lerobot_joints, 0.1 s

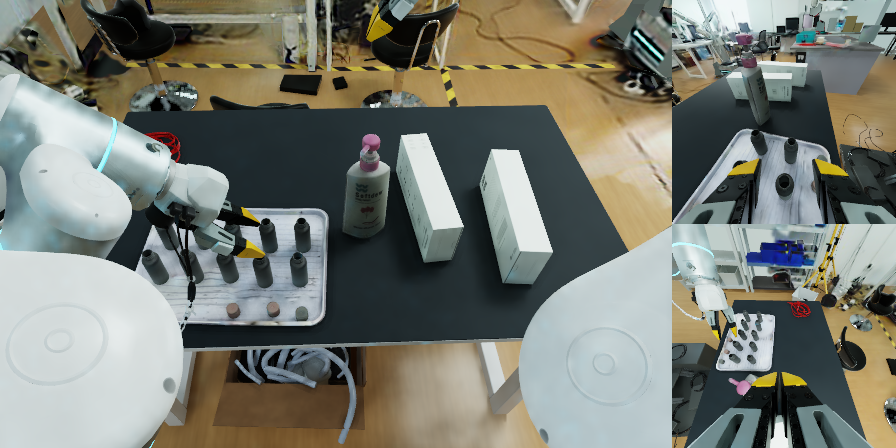R joints -142 66 4 101 -6 33 10, 814 -36 402, -1 57 -82, 100 2 0, 0. L joints 114 80 40 140 20 76 15, 585 162 155, 16 -68 -72, -97 -23 -1, 58. Camera 125 32 757, 63 -1 -78, -1 -100 1
{"right_j1.pos": -141.8, "right_j2.pos": 66.1, "right_j3.pos": 4.2, "right_j4.pos": 100.6, "right_j5.pos": -6.4, "right_j6.pos": 33.5, "right_j7.pos": 10.2, "right_grip.pos": 0, "left_j1.pos": 113.9, "left_j2.pos": 80.1, "left_j3.pos": 40.1, "left_j4.pos": 140.2, "left_j5.pos": 20.2, "left_j6.pos": 76.1, "left_j7.pos": 14.9, "left_grip.pos": 42}

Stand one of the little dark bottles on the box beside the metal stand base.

{"right_j1.pos": -140.4, "right_j2.pos": 65.4, "right_j3.pos": 4.4, "right_j4.pos": 99.7, "right_j5.pos": -7.6, "right_j6.pos": 33.0, "right_j7.pos": 10.8, "right_grip.pos": 0, "left_j1.pos": 112.4, "left_j2.pos": 81.5, "left_j3.pos": 41.8, "left_j4.pos": 139.4, "left_j5.pos": 25.4, "left_j6.pos": 73.2, "left_j7.pos": 13.2, "left_grip.pos": 42}
